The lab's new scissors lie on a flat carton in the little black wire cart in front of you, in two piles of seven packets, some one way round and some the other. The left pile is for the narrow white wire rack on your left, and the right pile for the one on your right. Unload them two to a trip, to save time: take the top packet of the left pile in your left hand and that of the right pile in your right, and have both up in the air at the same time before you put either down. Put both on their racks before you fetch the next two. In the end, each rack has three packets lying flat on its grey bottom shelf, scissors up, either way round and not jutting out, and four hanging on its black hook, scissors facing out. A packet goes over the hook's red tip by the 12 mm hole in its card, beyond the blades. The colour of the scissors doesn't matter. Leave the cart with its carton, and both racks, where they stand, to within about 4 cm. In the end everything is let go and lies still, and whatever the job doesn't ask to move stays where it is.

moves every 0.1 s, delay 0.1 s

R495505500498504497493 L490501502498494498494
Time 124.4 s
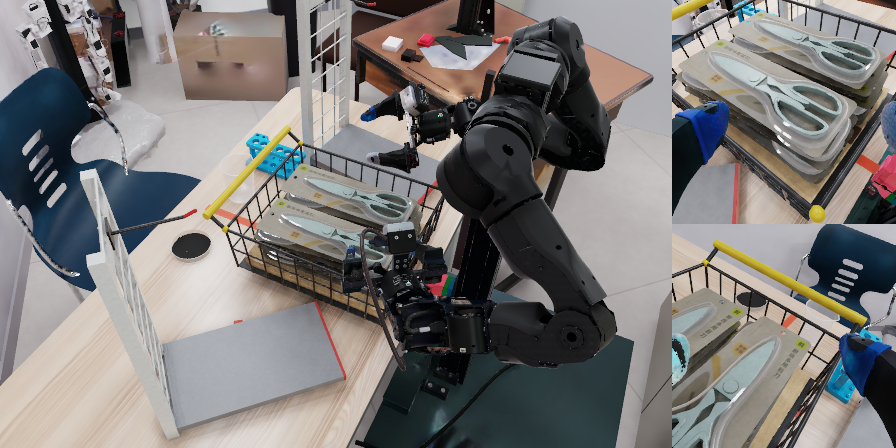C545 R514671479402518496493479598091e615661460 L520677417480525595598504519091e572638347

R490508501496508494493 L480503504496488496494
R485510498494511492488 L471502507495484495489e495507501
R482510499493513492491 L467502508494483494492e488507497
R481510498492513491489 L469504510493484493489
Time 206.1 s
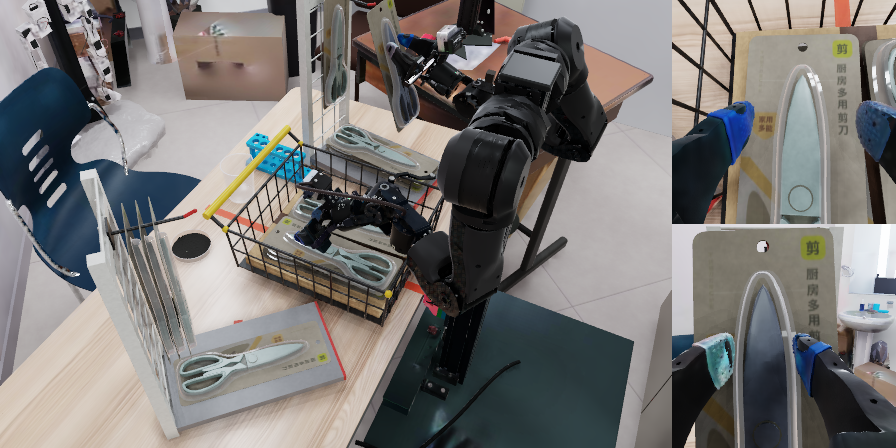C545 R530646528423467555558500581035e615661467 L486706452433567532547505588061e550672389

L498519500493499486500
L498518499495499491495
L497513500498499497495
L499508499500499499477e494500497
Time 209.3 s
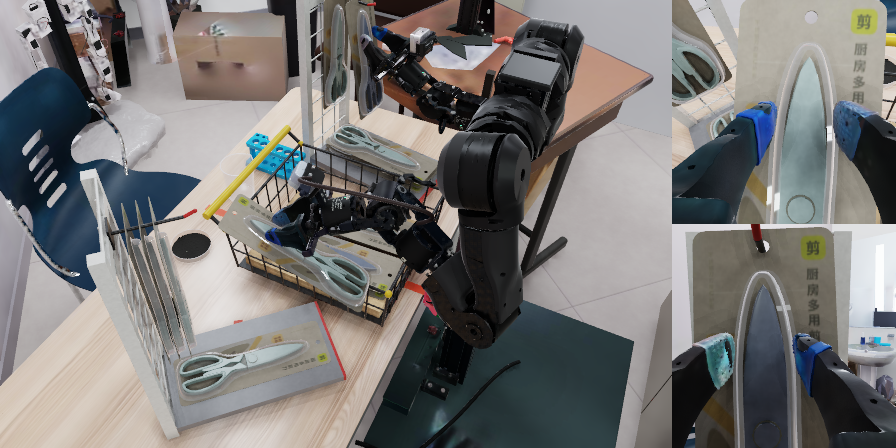C545 R517647538430451552559501581035e596666477 L473668416408537513519514597035e556667373

R486502508504499506490 L494478475503492516490
R485503509503500506490 L495476472503491518490
R485503508502500505490 L496477476503491518490
R487503506502500504490 L498480479502491518490e516498511
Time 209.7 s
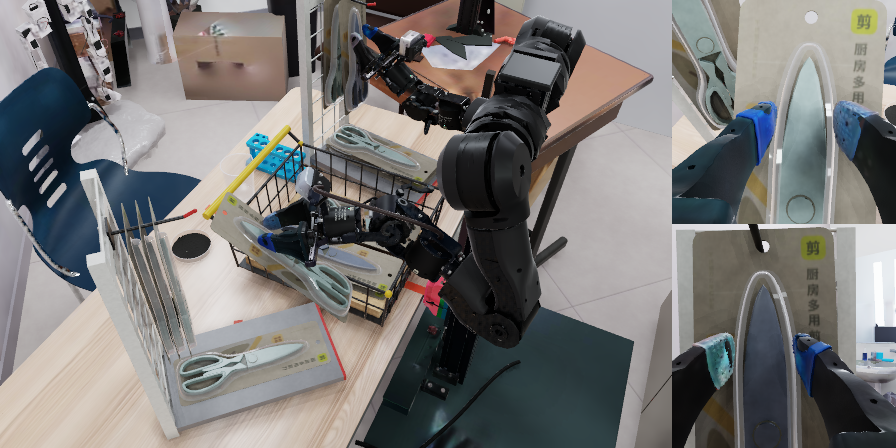C545 R513647542434443549558502581035e588666481 L471660408401516505507512599035e563666373

R489504505502500503490 L499481482502491518490e515500516
R492504503501499502490 L499482482503490518490
R493504502500499502490 L499480482503490518490
R496503501 L499480481502490518490
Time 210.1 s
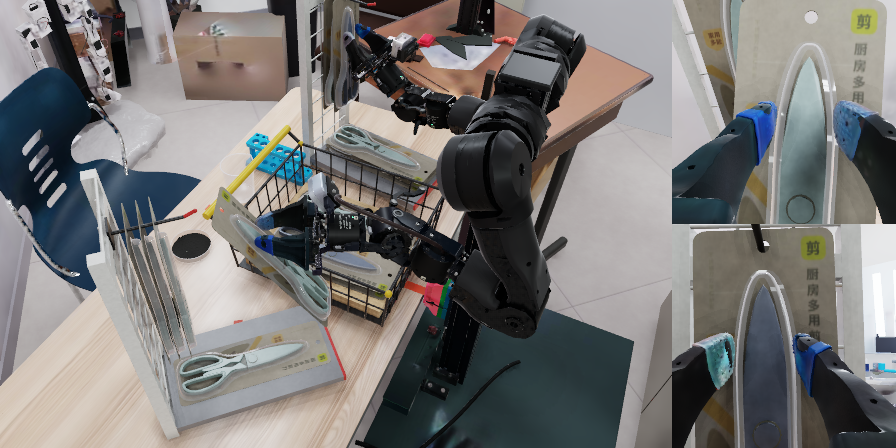C545 R510648544437438547558503581035e581665483 L470654401400493493493507599035e567666377

R496502499 L499479483502491518490
R498502498 L499485489501494512490
R498502498 L497487492501496508490
R498502498 L496486493501497508490e495504510
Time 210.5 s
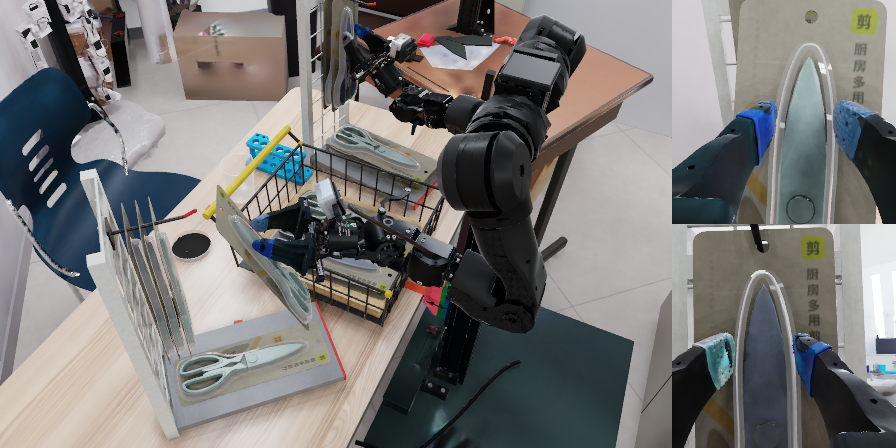C545 R509648544437438547558503581035e580665484 L470649396404476484483502598035e567667380

R498502498 L496485493500496508490e495504510
R498501499 L497488494500497507490
L497488495500498506490
L496491495500498504490
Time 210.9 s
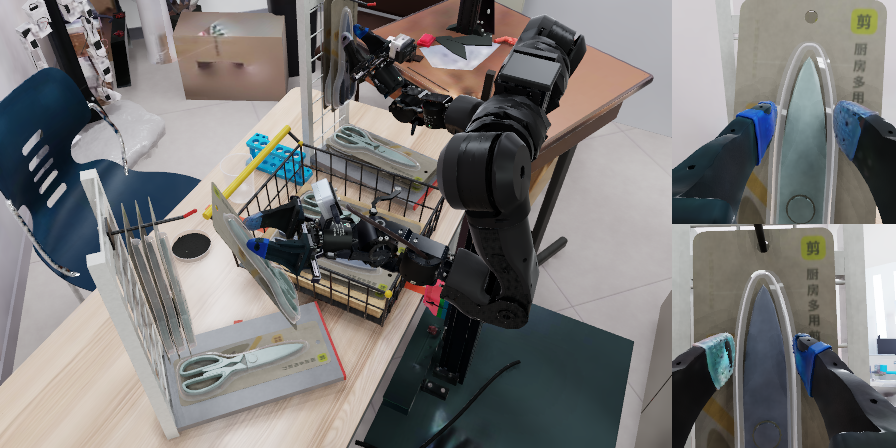C545 R509648544437438547558503582035e580665484 L468645394407469479479499598035e565668382

L494492496500498503490
L496494497
L497495497
L497496497
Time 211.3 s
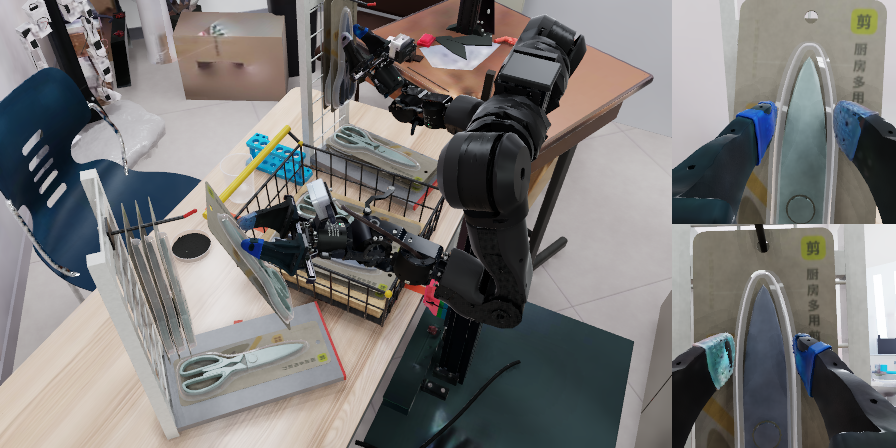C545 R509648544437438547558503582035e580665484 L466644393408468478477498597035e563669383

L498495498
L499495499
L500495499
L500495499
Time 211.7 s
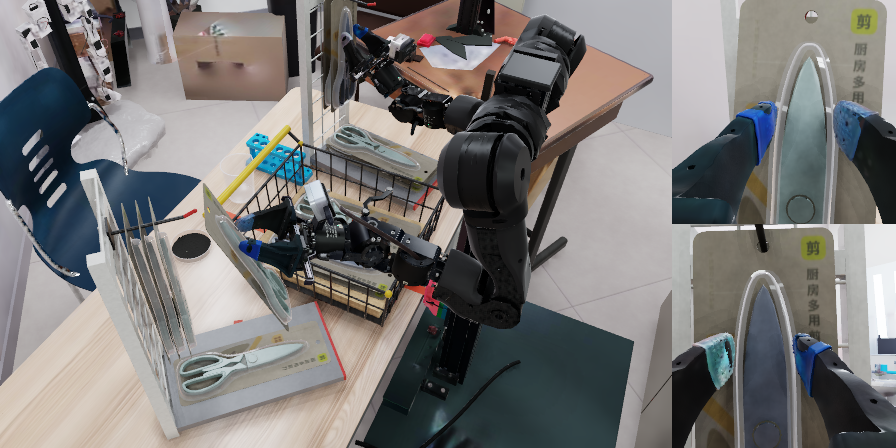C545 R509648544437438547558503582035e580665484 L466645392408468477477498597035e563669383

L500495499
L500494499
L500495499
L500497500
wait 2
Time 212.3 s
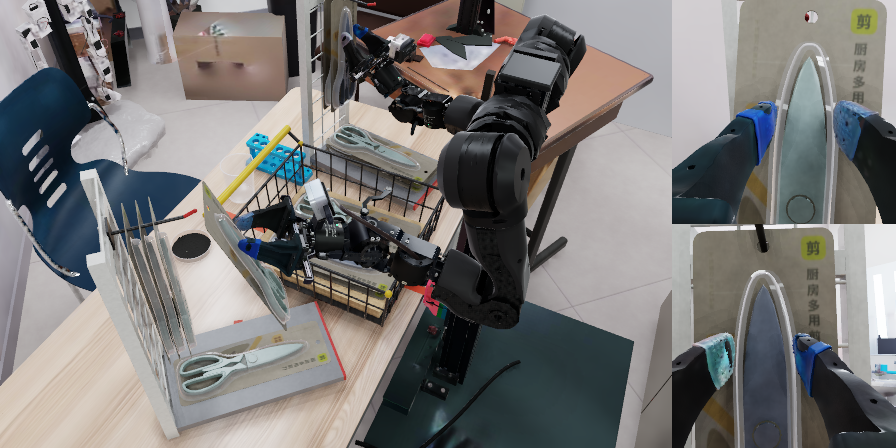C545 R508648544437438547558503582035e580665484 L466643392408467477477498597035e562669383

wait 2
R500501500500500500514 L498499498
R500501500500500500513 L494499496
R501501499500500500525 L493500496
R501501498500500499516 L493502497
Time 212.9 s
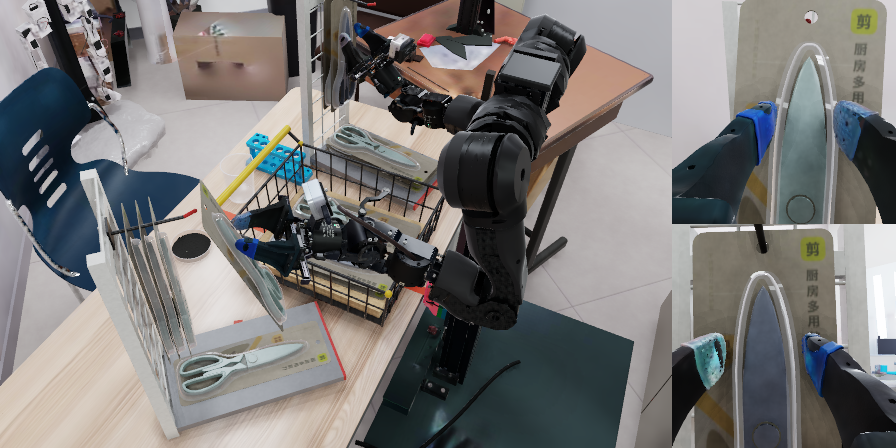C545 R509648544437438547558503582050e580665483 L464643391409466477477498597035e561669383

R513502489500500498509 L494502497
R525503481499500498500 L494502497
R522506486 L496502499
R512511486496500493500 L494504498
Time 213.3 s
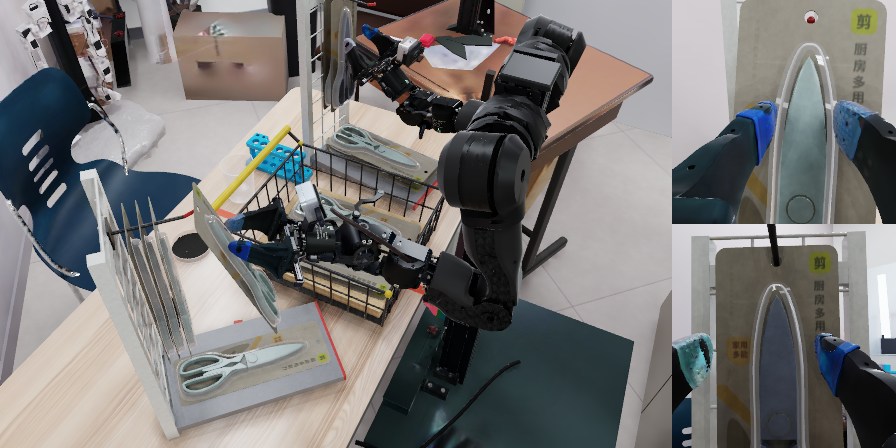C545 R513648539435439546556502583062e586666480 L462643390409466477477498597035e559670382

R505515483493500487500 L492506497
R505519478491500485500 L490505496500500501490
R504522478490500484500 L490505497
R503521478490499483500 L489504497499498505490
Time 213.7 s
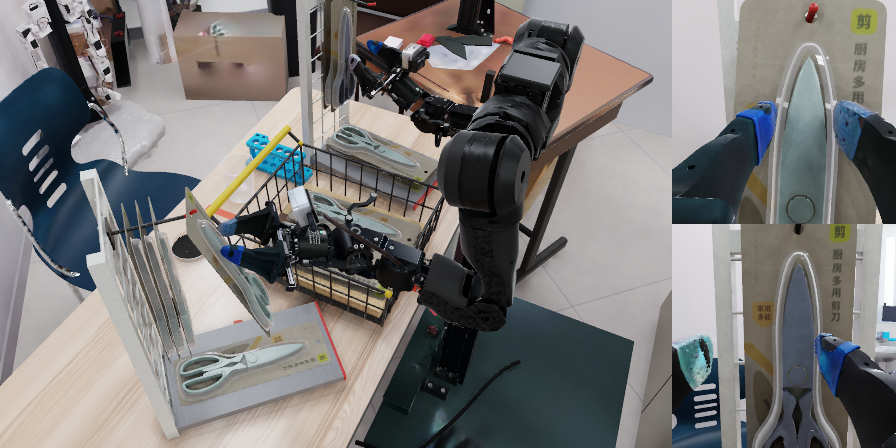C545 R514654532426456551556500583062e596667474 L459645390409466478477498597035e557670383

R503521477490499483500 L488503497498496510490
R502520477490499483500 L486505497498495511490
R501521476490499483500 L486505497498495511490
R501520476491499483500 L486505497499495511490
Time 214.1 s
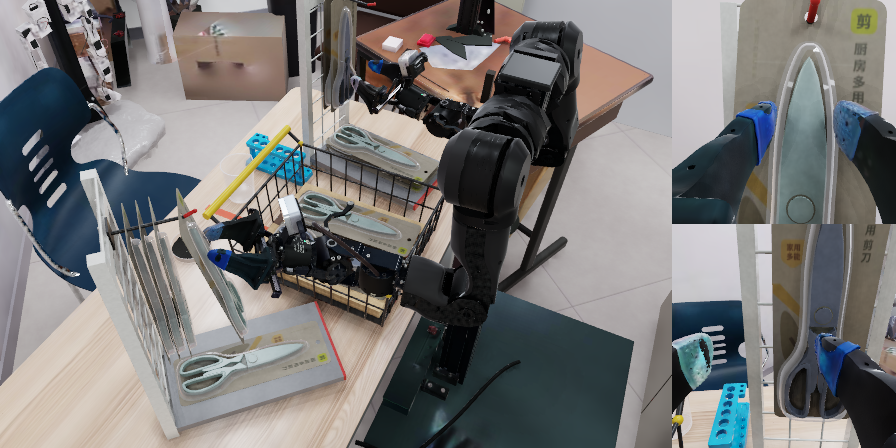C545 R514663524418482555556499583062e604666469 L455645389416452475472498596035e550671386

R501520476490499483500 L486505496499495511490
R502520475490499483500 L487505496499496508490
R502520474490498483500 L488505497499497506490
R502520472490498483500 L492503497500498504490
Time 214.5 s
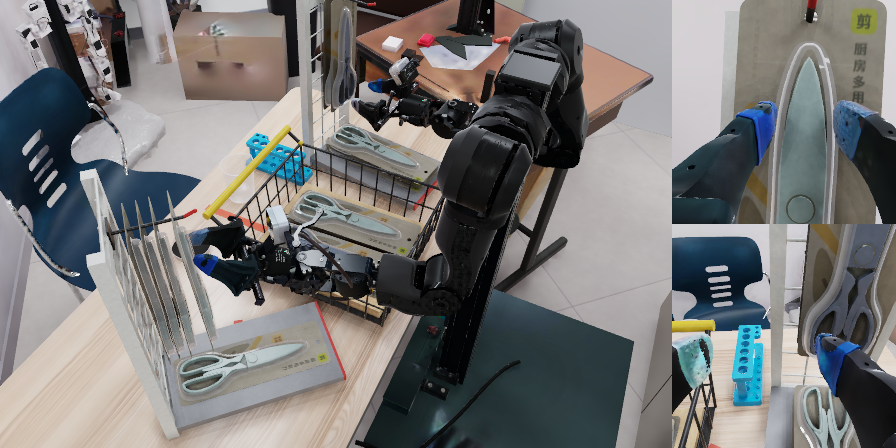C545 R514672515417510554554497584062e608664466 L450646388425440471467495594035e541671391

R503519471490499484500 L493502497
R503518467490499484500 L497502498
R503519465490498483500
R501510477494498490500
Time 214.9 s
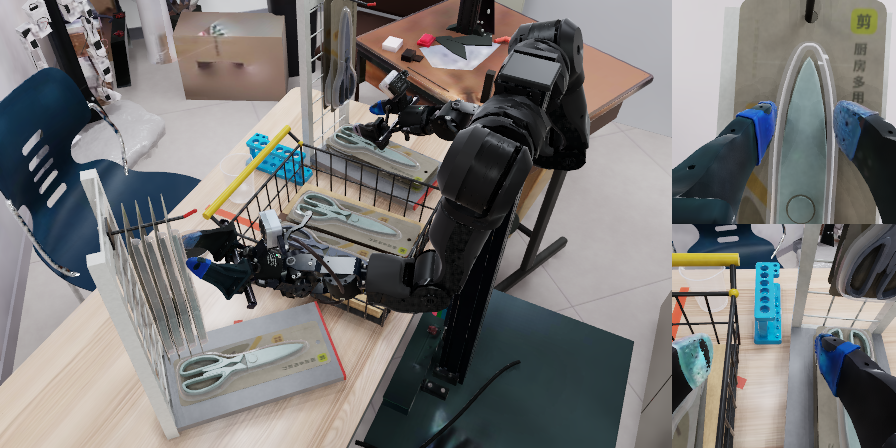C545 R515680503422538549552496585062e609664465 L448647387427438470466495594035e538671392

R501508478494499492500e495503491
R503512473493500488500e492504489
R501509476493499491500
R500507477494499492500
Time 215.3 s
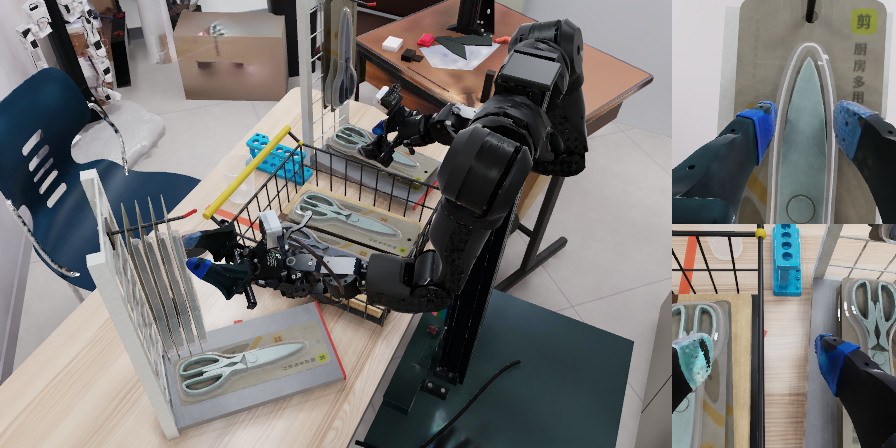C545 R517686493429555543550496587062e607665462 L448647387427438470466494594035e538671392

R503510473494499489500
R502512465491498488500
R502510468492499489500
R502510471493499490500
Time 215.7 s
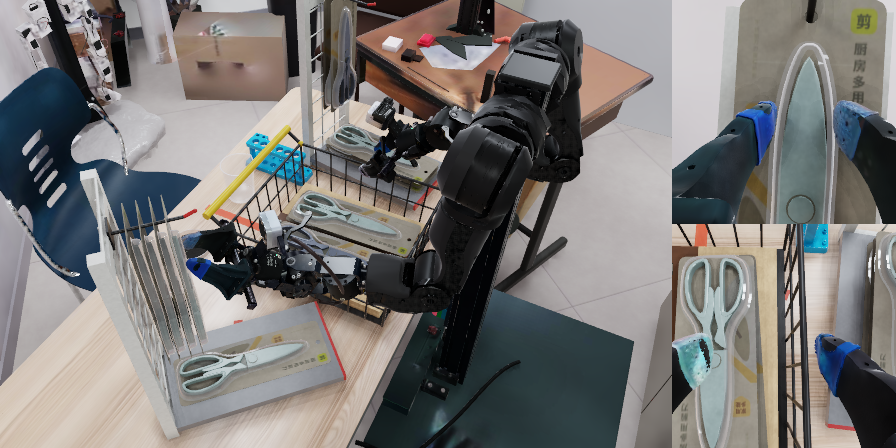C545 R518690482438569537548496588062e603667459 L448647387427438470466494594035e538671392

R503512472493499490500
R504514476494499490500e491503499
R504514479495500491500e492502500
R505515484496500492500
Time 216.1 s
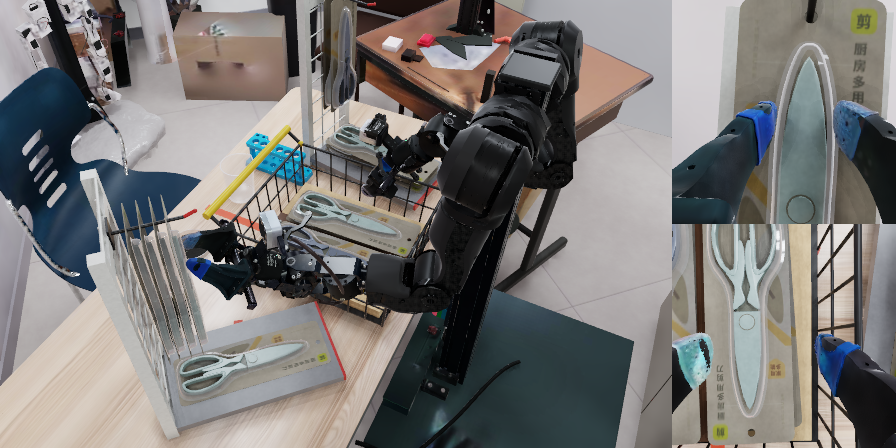C545 R520695472448580529546498589062e599668456 L448647387427438470466494594035e538671392

R506516485496500493500
R506515488496500494500
R506513490497500494500
R505509493498500496500
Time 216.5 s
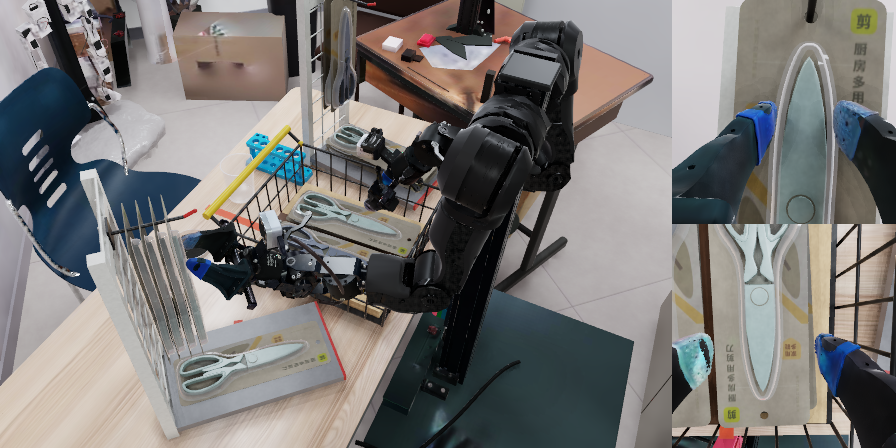C545 R521700467455586525546498589062e597668455 L448647387427438470466494594035e538671392

R504508494498500497500
R504508495498501497500
R504508495498501497500
R504508495498500497500
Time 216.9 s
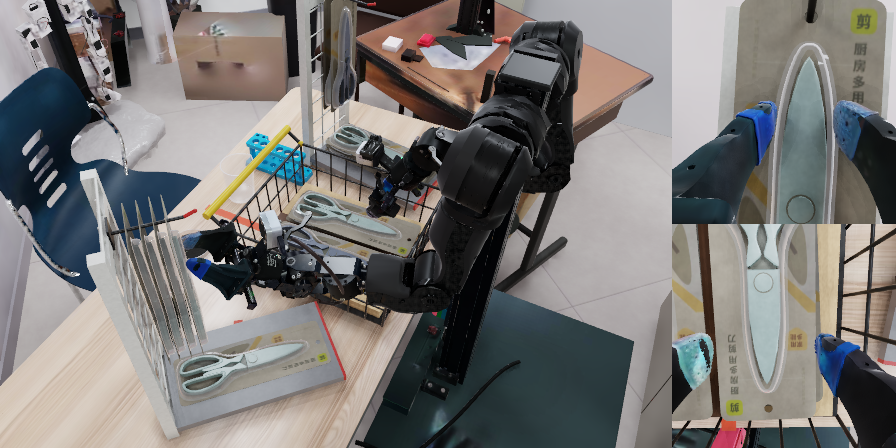C545 R522703465458588524546498589062e597668454 L448647387427438470466494594035e538671392

R504508495498500497500
R503506496
R503505496
R503505496499501498500
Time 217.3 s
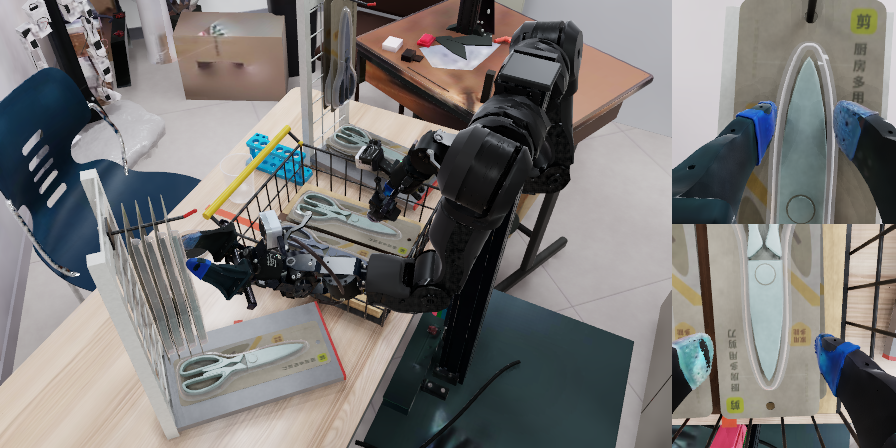C545 R523704464460589523545497589062e597668454 L448647387427438470466494594035e538671392

R503504497
R502503498
R502502500
R502502500
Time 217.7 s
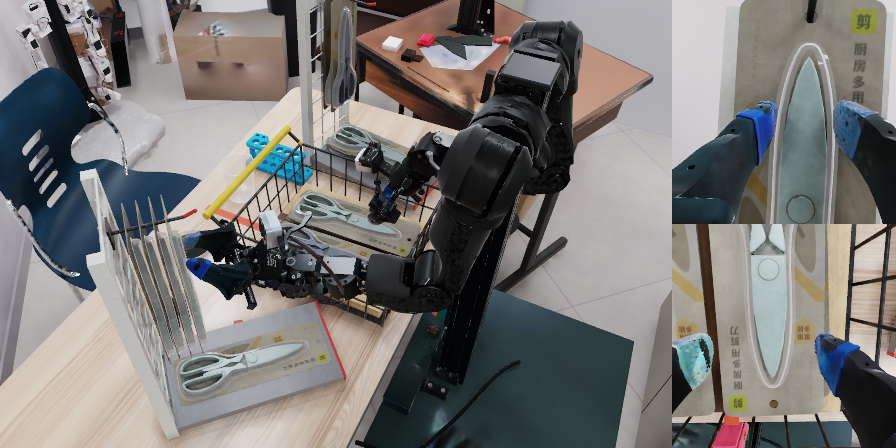C545 R523705463461589522546498589062e596668453 L448647387427438470466494594035e538671392

R502501499
R501501500
hold
L500500500500499500514
L500500500500499500514
L500500501500500500526
L500500501500500500516
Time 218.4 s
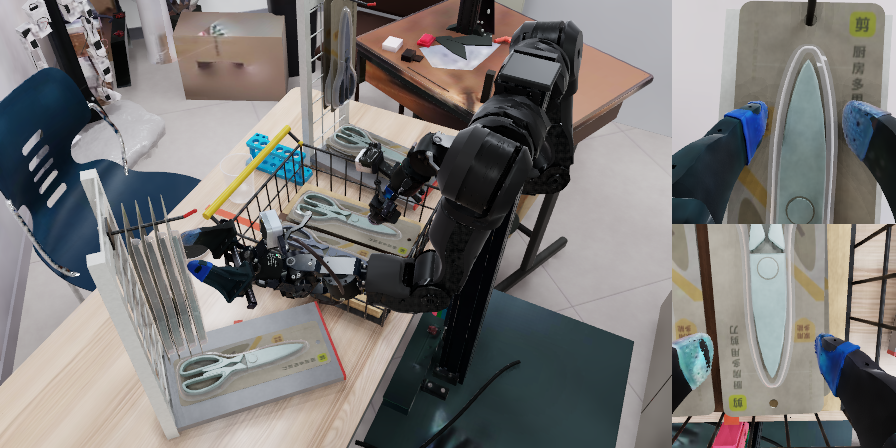C545 R523705463461590522546498589062e596668453 L448646387428438470466494594049e538671392

L511501505500500499509
L522503509
R501512499 L524509512500502495500
R502525498 L520512514500504492500
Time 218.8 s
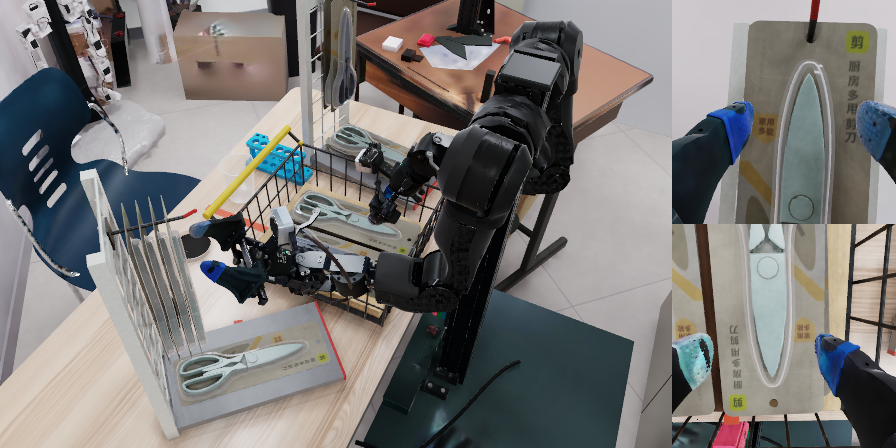C545 R523706463461589522546498589062e597668453 L453646389428438470466495594062e543671392

R504530497 L517513515499505490500
R505528499 L515516516499506489500
R503519501499500499494 L513518517500506488500
R503514501499500498494 L512518517500506487500
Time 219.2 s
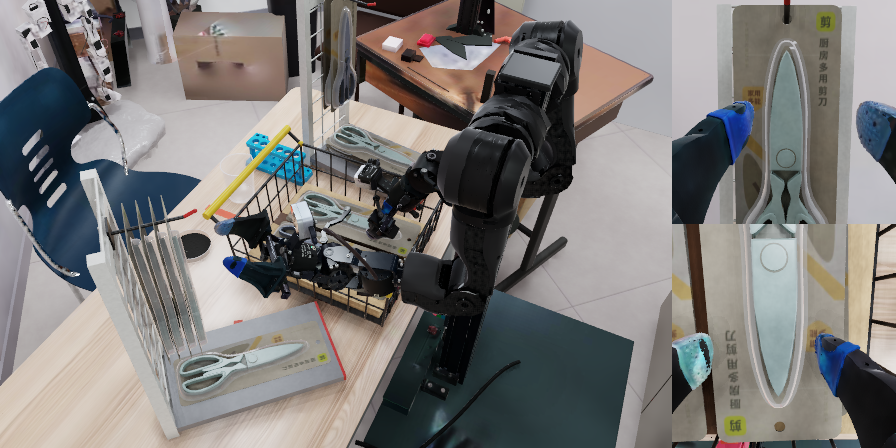C545 R523715462461589522546499589061e597668453 L459651394418447476472500596062e553671390

R501507501500500499477 L512518518499507486500
R501505501500500499480 L513518517499507486500
R503505500500500498465 L513519516500506486500
R503505498499499498474e500501506 L513519516500506487500e514495488
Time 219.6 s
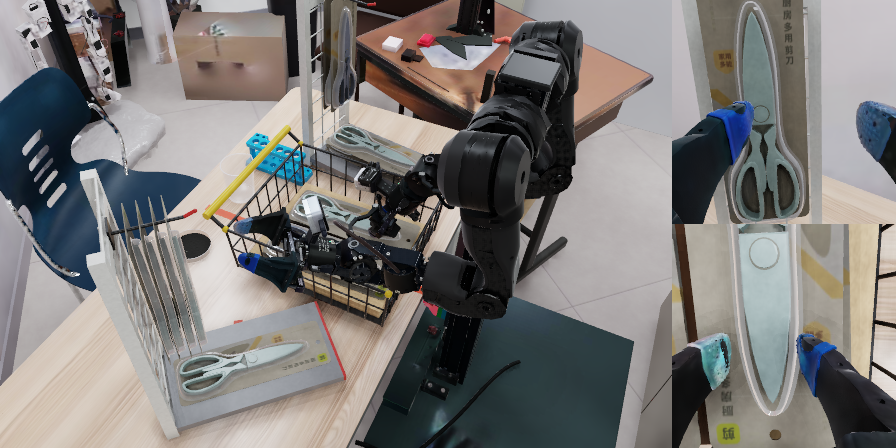C545 R523717463461589522547498588038e597668453 L464658401408463485482506598062e560670388

R504502498499499498479e501501507 L512518517499506487500e512495487
R505500498499499498479 L512518518499507487500
R502487504500499499479 L513518517499507487500
R500476509501500501490 L514519517499507486500
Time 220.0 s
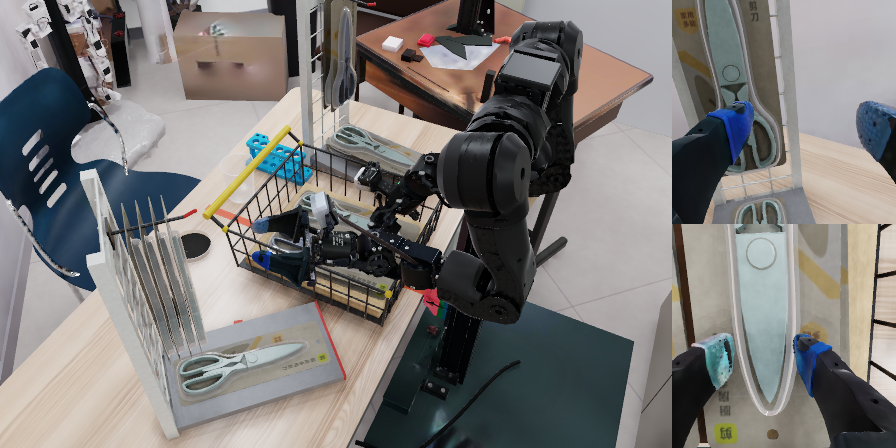C545 R524716463462590521547499588036e597668454 L468665408402479493491509599062e565668384

R496466515502500504490 L513517516499506488500
R493462518502499505490 L512514515500506490500
R492462519503499505490 L510513513500505491500
R488460517505500508490 L511513513500505491500
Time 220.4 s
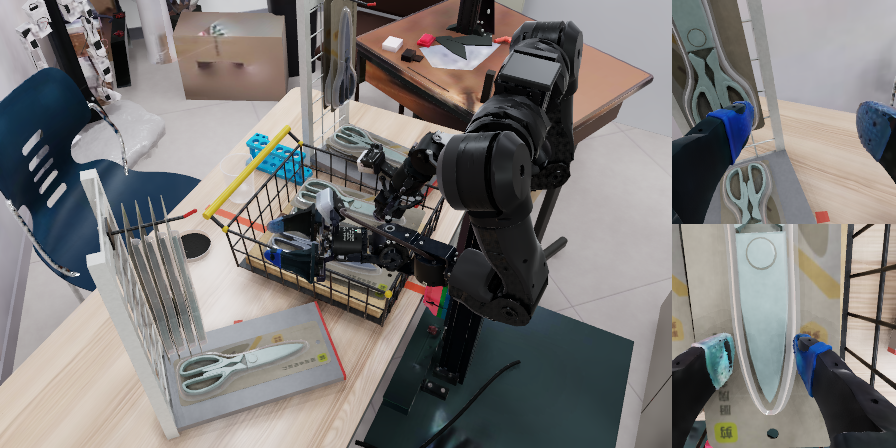C545 R525706466462590520546499589036e597669457 L473671413400494501500511599062e568667383

R486459513505500510490 L511513513499505490500
R485460510505500511490 L511514513499505490500
R485471512507494509490e493501505 L513515516500505489500
R485482513508489506490e494501512 L516518519500506488500
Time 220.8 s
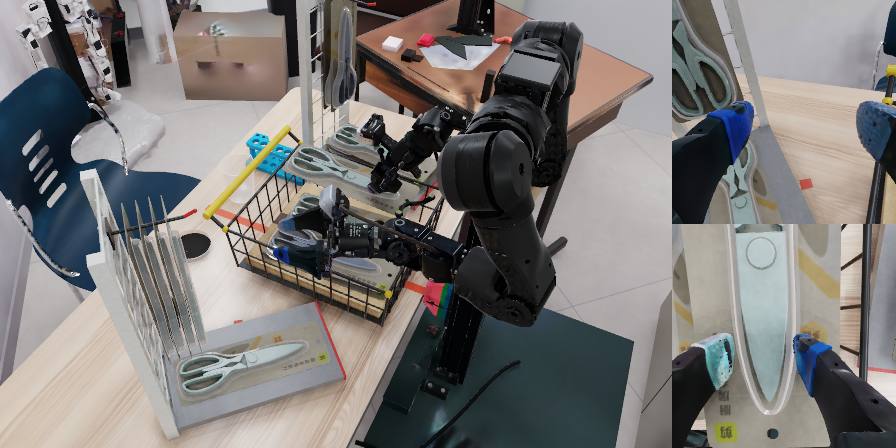C545 R521693471454585525546498589036e595669460 L476675418400506507508512599062e570666381

R484486517509486504490 L517519520500507488500e501498494
R481484522511485505490 L516518519499507488500e499499493
R480483523512484506490 L516517518499507488500
R481485522512484505490 L516516518500506489500
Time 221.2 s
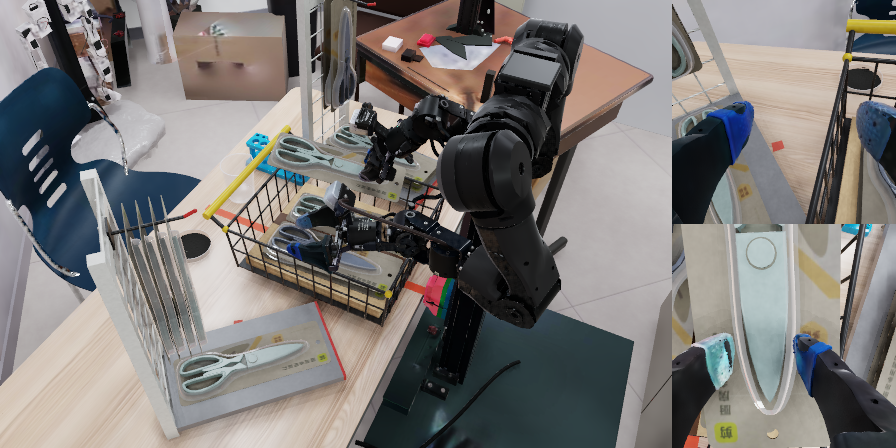C545 R515689476445580524527490596036e593669466 L482682426404522516519511598062e571665381

R483484521512483505490 L516516517500505489500
R485482520511483506490 L515515517499505490500
R488480519511484506490 L514514516500505490500e496501498
R490478517511484506490 L514513516500505491500e494502497
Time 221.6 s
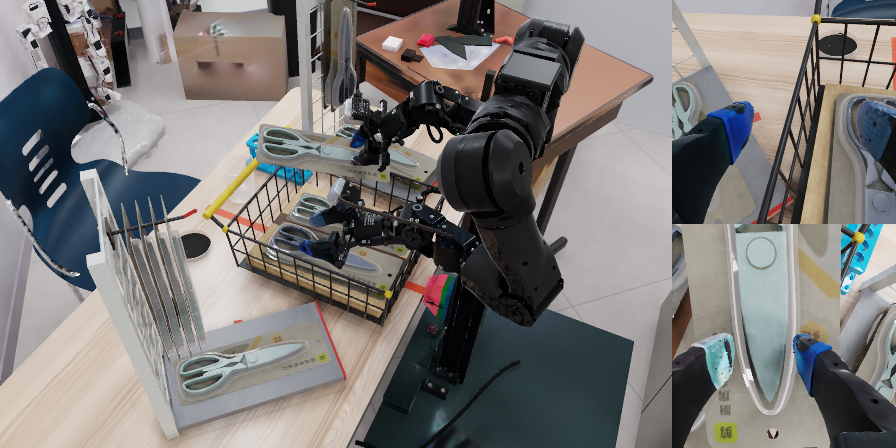C545 R509684483435573520504477597036e592667476 L488688432409535522527509596062e571665381

R493475514511484506490 L512512515500505492500
R495473513511484507490 L512511514500505492500
R499471511511483507490 L511512513499505492500
R502470509511483507490 L511511514500505493500
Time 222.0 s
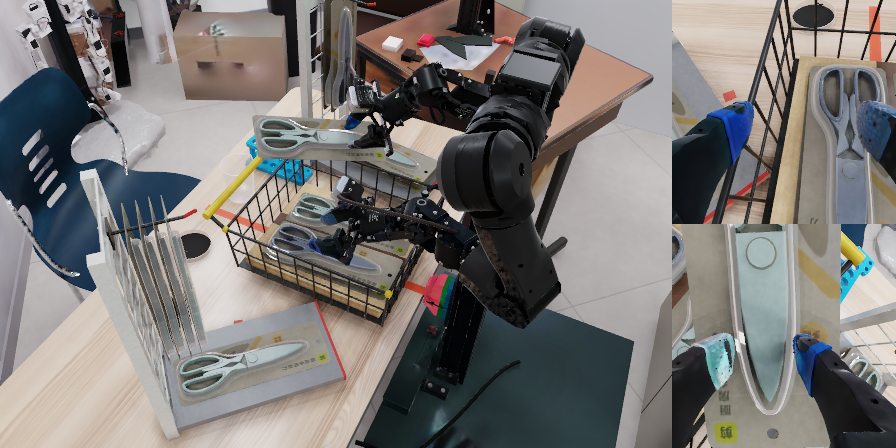C545 R508677488427567513484465592036e595663485 L492692437415545527533506594062e570666381

R505467507511483507490 L510511512500504493500
R507467504510483507490 L510511511500503493500
R510467503510484507490 L509511510500502494500e492503500
R512468502510484506490 L509511510499502494500e491504499
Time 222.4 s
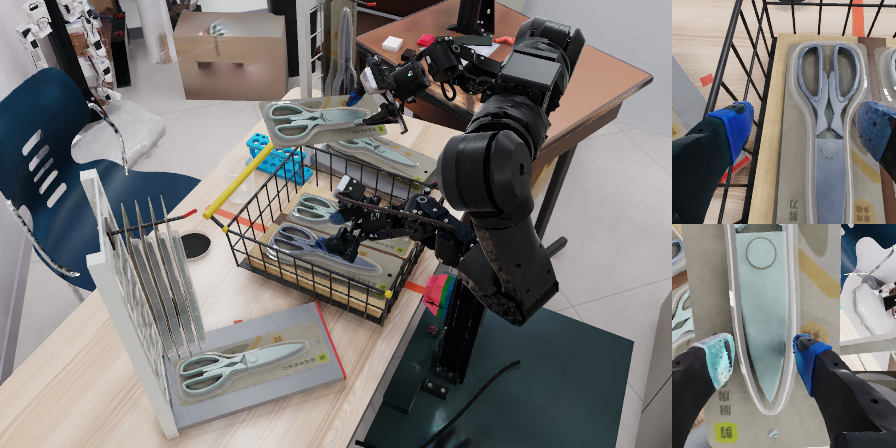C545 R509665490420559504467450580036e600656494 L496696441420552531538503592062e569666382

R512469501510484506490 L507510507499503495500
R510472502509486505490e521462520 L505508506499502496500
R508479501506489504490e519462519 L504507504499501497500
R507484501506491503490 L504506504499501497500
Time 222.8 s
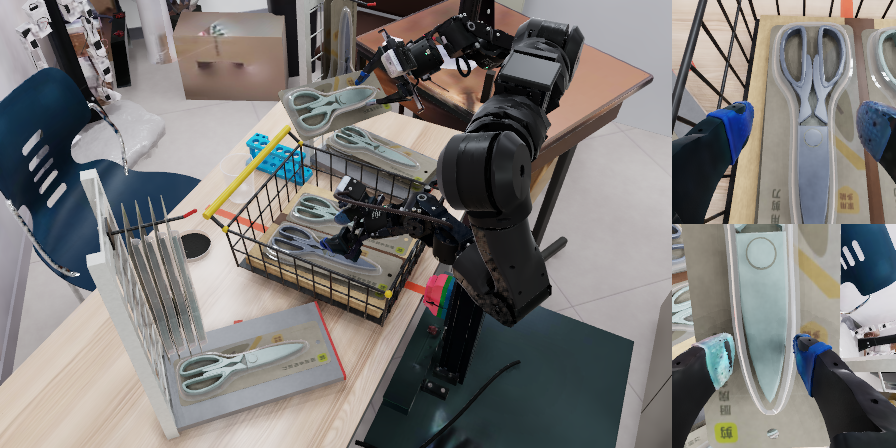C545 R513654491416554494456439566036e607645500 L498699443424557532540502591062e567667382

R506487499504493502490 L504506503500501497500
R505489499503494502490e509480505 L504505503
R503490499502495502490e508478506 L503504503500501498500
R502496499501497500490 L503505503500501497500
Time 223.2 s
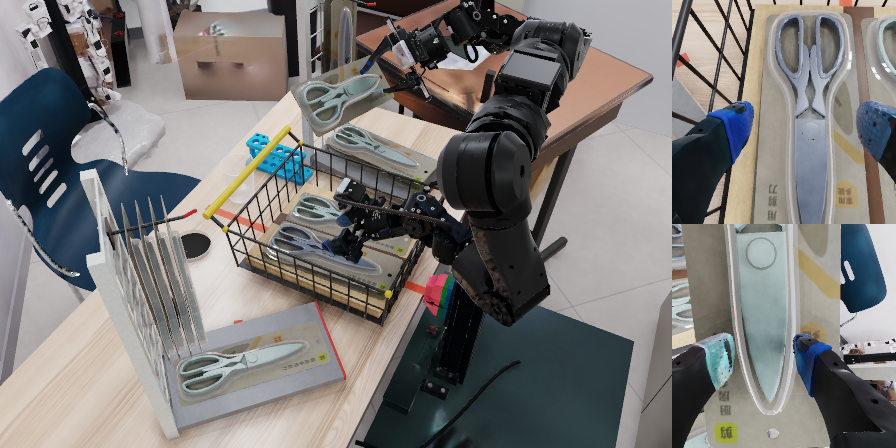C545 R515649491415552489452434558036e611638503 L498701444426559532541502591062e567667382

R501498499 L503506503500501497500
L504507503499500497500
R500498499e504483504 L504507503
R500499498e504480505 L503506502499500498500e494502499
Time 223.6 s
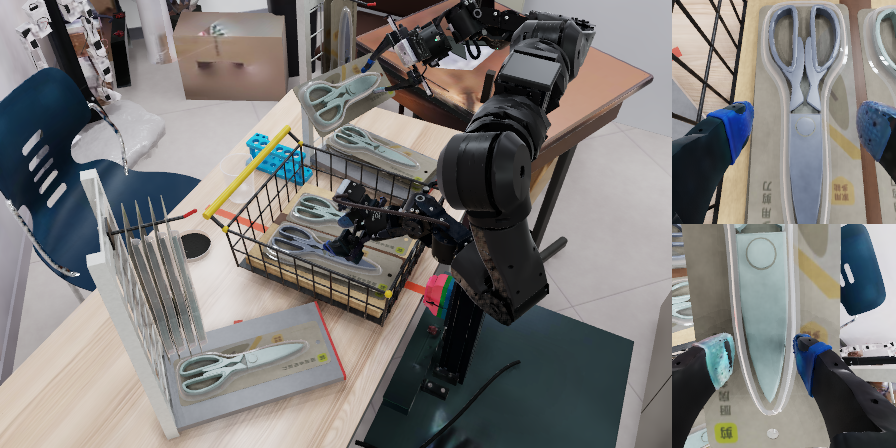C545 R516648491415552488452434557036e612634504 L499703445428561533542501591062e567667383

L503505502e494502498
L501502501
R499498499 L502502501
hold
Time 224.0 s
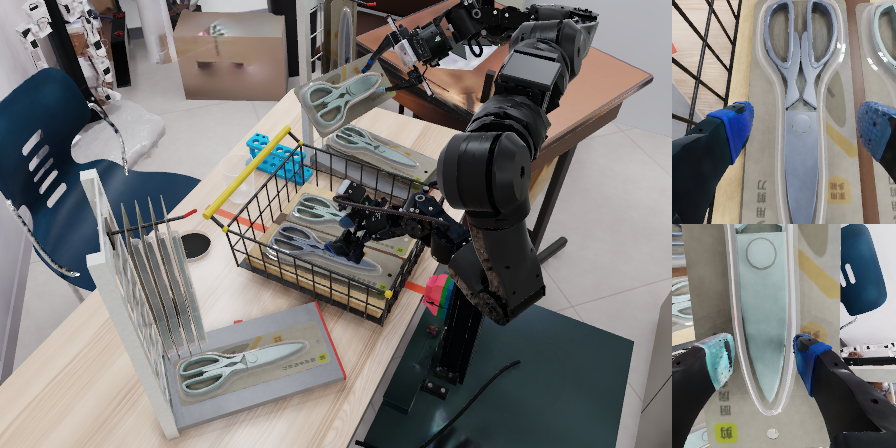C545 R516649491416553488451434557036e613630505 L500704445428561532542501591062e565668383

hold
hold
hold
hold
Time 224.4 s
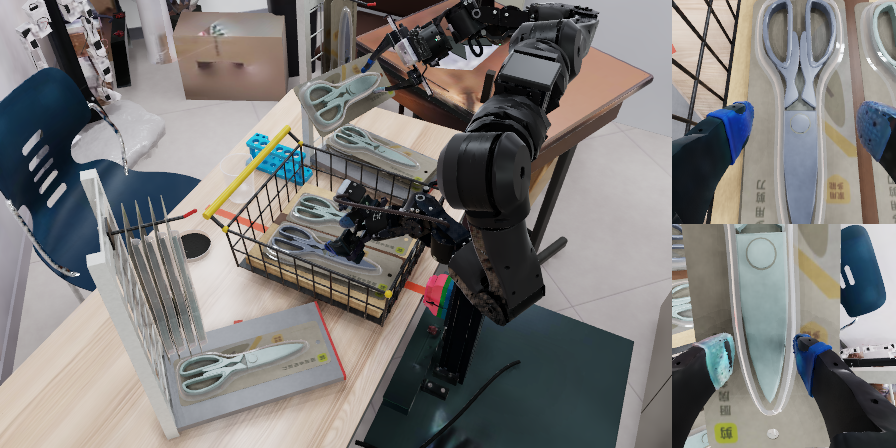C545 R516648491415552488451434557036e613630505 L500704446428562533542501591062e565668383

hold
hold
R500500500501500501490e500501499
R499500501504499501490e500499501
R498501503508498500490e498495503
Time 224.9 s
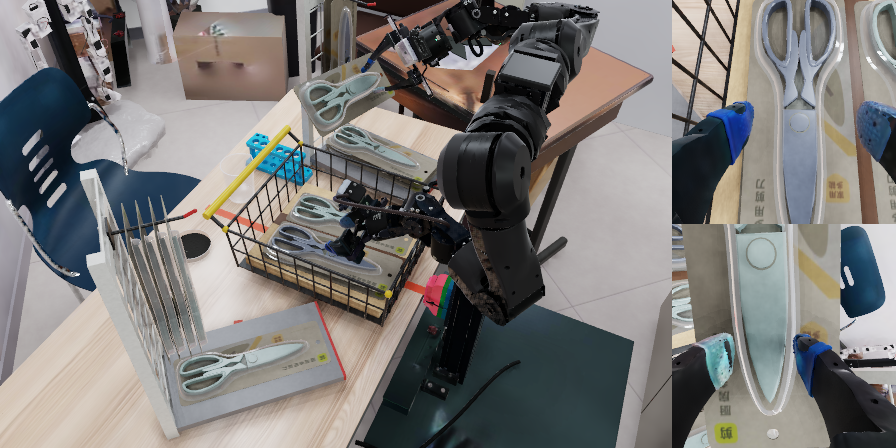C545 R516648491415552488452433557036e613629505 L500704446428562533542501591062e565668383

R497501503512496500490e497490505
R496500505516494501490e496486506
R496499506519492501490e496483506
R497500507522491500490e495481506
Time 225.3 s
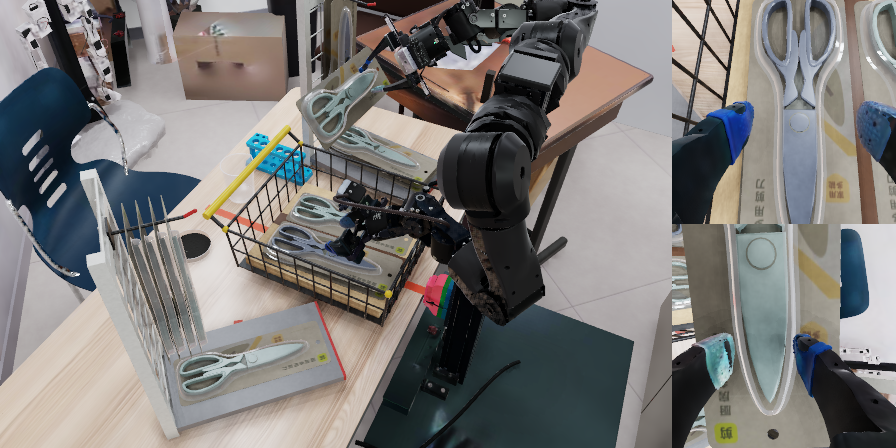C545 R515649492416553492448424540036e612625507 L500704446428562533542501591062e565668383

R498501509525491500490e495478505
R499502511527490499490e496475504
R501502512528489497490e496473503
R504505513528488495490e496471501
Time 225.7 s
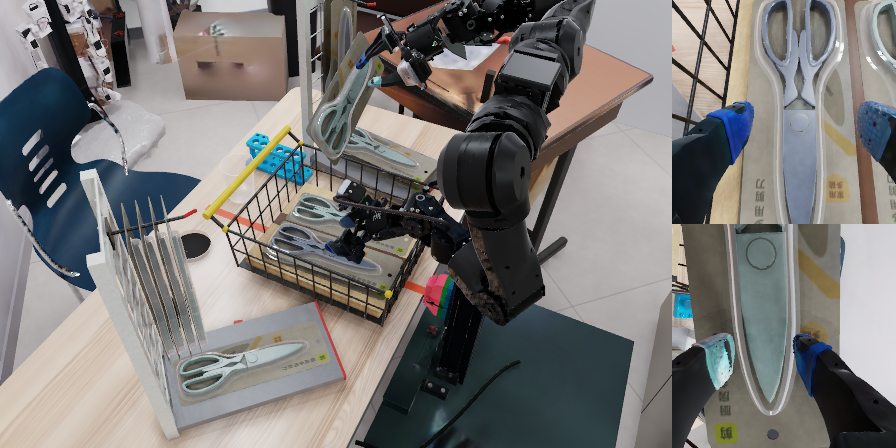C545 R514648496416555499445417504036e610616509 L500704446429562533542501591062e565668383

R506502517530488495490e498467499
R507500522531488494490e499468496
R510502523530489492490e500472494
R513502526529490491490e501473492
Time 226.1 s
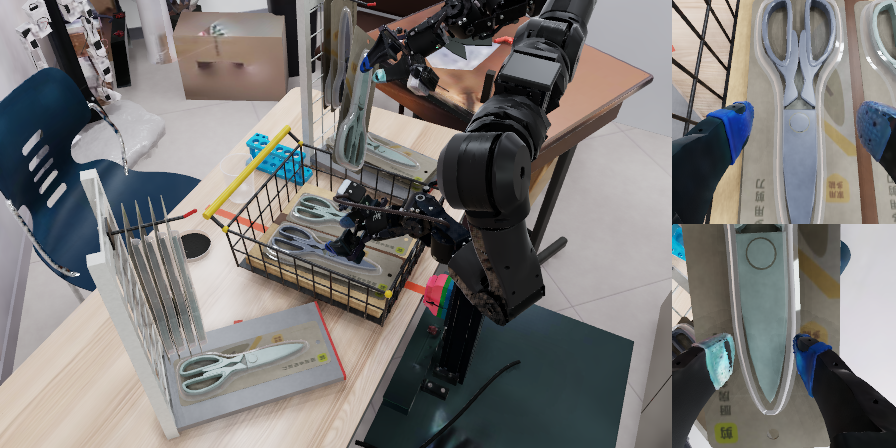C545 R516650502421561507441429461036e609605508 L500704446429562533542501591062e565668383

R516501528528491490490e502474490
R518500529527492489490e503475489
R519498529525494489490e503477488
R520497529523495489490e503480488
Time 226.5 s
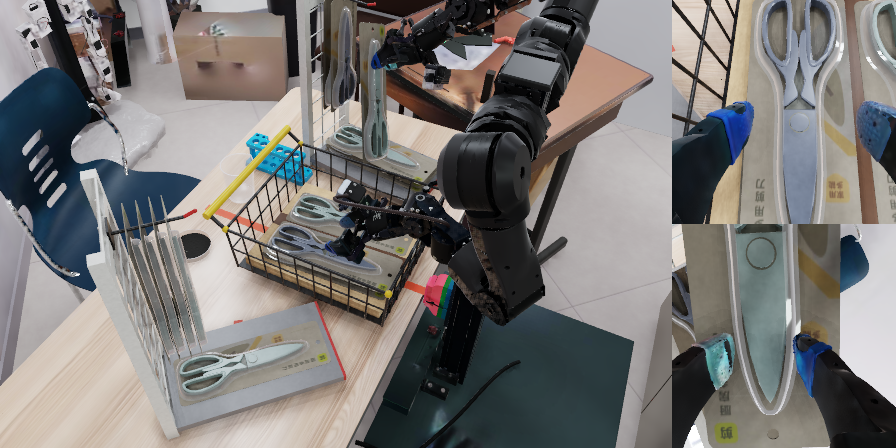C545 R523652511429568521440459431036e610595505 L500704446429562533542501591062e565668383

R519496527520496490490e504483488
R518495525517498491490e504486489
R515495521514499493490e503489491
R512495517511499495490e503492493
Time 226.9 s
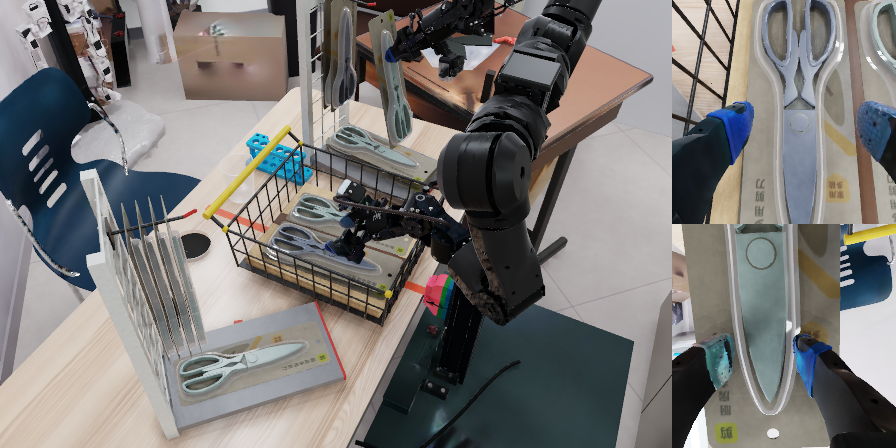C545 R530651520438571534441486420036e611588501 L500704446429562533542501591062e565668383

R507496511507500497490e502496496
R503497506503500499490e501498498
R501497504
R500497504
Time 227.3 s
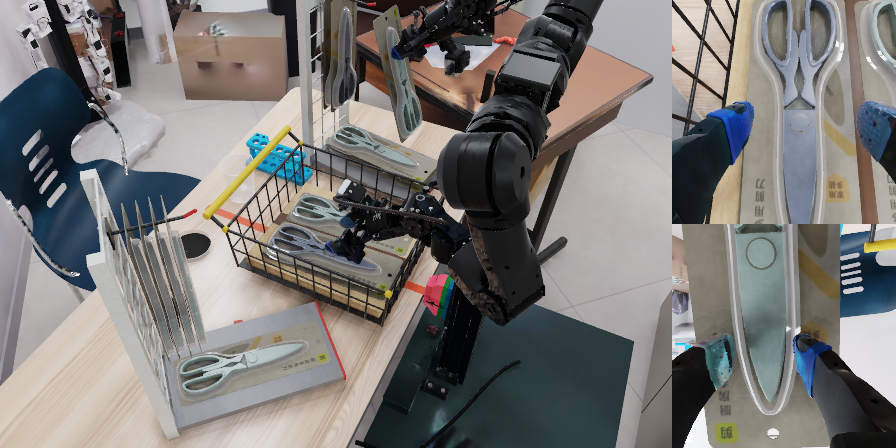C545 R533651522441571537442494419036e611587499 L500704446429562533542501591062e565668383

R500497504
R500498504
R499498504
R499498503
